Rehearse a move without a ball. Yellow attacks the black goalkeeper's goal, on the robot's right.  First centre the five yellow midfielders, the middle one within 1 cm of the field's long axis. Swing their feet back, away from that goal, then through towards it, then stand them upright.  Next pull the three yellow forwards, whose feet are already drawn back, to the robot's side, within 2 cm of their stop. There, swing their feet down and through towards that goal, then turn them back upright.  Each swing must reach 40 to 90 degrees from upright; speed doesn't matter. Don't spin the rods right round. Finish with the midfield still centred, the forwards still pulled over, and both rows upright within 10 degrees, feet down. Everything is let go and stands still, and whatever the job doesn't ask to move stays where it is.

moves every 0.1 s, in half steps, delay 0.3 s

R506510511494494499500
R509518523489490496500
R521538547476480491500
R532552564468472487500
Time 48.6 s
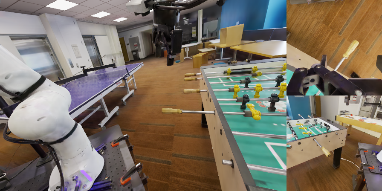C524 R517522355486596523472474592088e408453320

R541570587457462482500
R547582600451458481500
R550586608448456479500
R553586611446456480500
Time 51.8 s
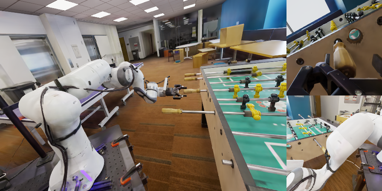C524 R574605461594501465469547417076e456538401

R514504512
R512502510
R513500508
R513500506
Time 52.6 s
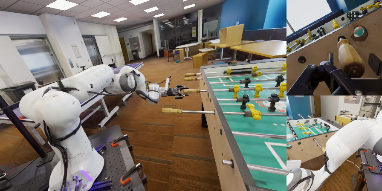C524 R578606463594500466470546417065e458545400

hold
hold
hold
hold
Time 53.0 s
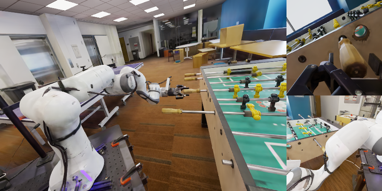C524 R578607463594500466470546416066e458546400

R498498500500500500460
R498498500500500500460
R498498500500500500460
R498498500500500500460
R498498500500500500460
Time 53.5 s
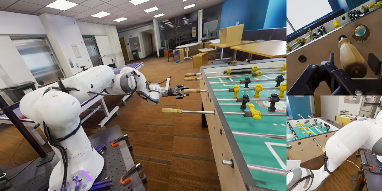C524 R578607463594500466470546416053e458546400

R497500496500500500463
R497500496500500500463
R497500496500500500463
hold
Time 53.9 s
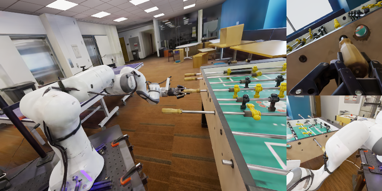C524 R578606464594500467470546416037e458546400

R497500496
R497500496
R497500496
R469500507
R446500516
R436502520
R427502523
R427502523
R433502522
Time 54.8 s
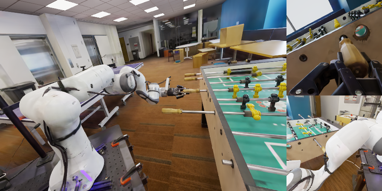C524 R577606464594500467471545416037e457545400

R442502519
R450502516
R457502512
R465502511507500503490
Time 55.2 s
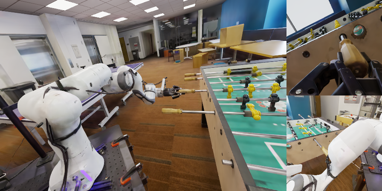C524 R569606467594499467471544415037e454543402

R477502505507500503490
R488502502507500503490
R496502499
R498502498
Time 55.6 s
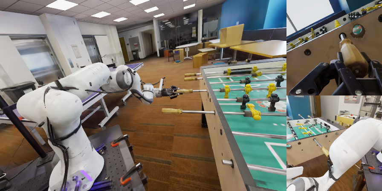C524 R565606468594499467471544415037e452541404

hold
hold
hold
hold
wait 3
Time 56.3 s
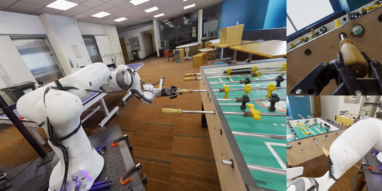C524 R565606469595499467471545415037e452541404

hold
hold
hold
hold
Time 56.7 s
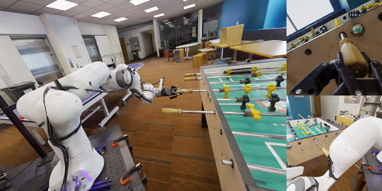C524 R565606469595500468471546416037e452540404

hold
hold
hold
R503502495513502494490
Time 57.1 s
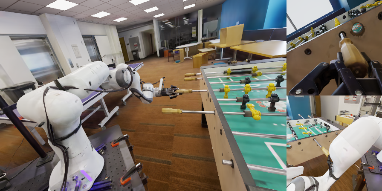C524 R565606469595501468471546416037e452539404

R507502495529502488490
R507502495567502474490
R507502495600502463490
R507502495623502456490
R507502495634502452490
R507502493613502457490
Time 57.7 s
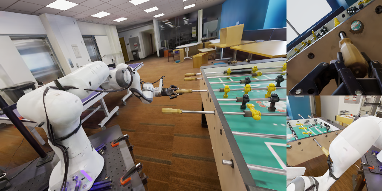C524 R565606469595501468476570432037e452539404

R507502493588502465490
R507502493540502482490
R507504493499502496490
R505504493446500516490
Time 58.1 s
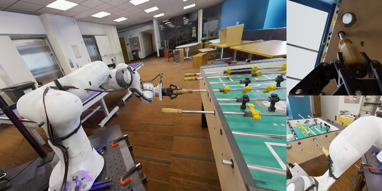C524 R565606469595501467492598480037e452539404

R505504493405500530490
R505504493377500541490
R505502493363500545490
R507502493359500545490
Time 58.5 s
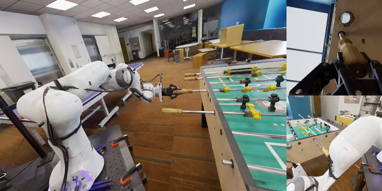C524 R565606469595502467492598480037e452539404

R507502495357500545490
R507502495355498546490
R507502495355498546490
R507500495355498546490
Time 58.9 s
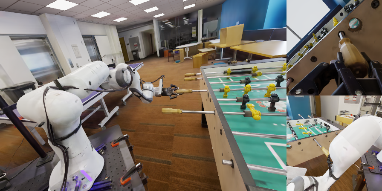C524 R565607469594502467473562426037e452539404

R506500497353498546490
R506500497378498536490
R504500499403498528490
R504502499453498511490
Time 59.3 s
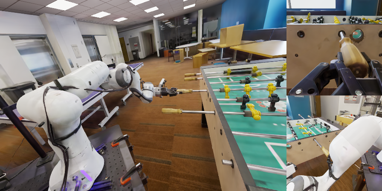C524 R565607468594503467467492406037e452539404

R502502500491500495490
R502502500545500477490
R502502500587502463490
R502502500618502452490
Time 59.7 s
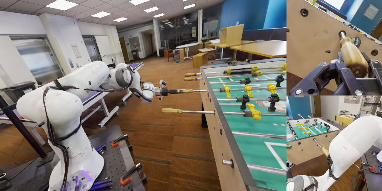C524 R565607468594503466472452417037e452539404

R502500500632502446490
R502500500612502453490
R502500498589502461490
R502500498553500474490
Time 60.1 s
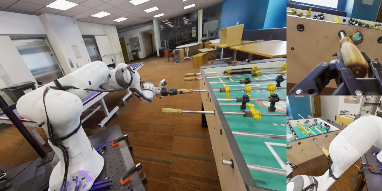C524 R565607468594503467467495406037e452539404

R502500498528500482490
R502500498510500488490
R502500498505500491490
R502500498501500492490
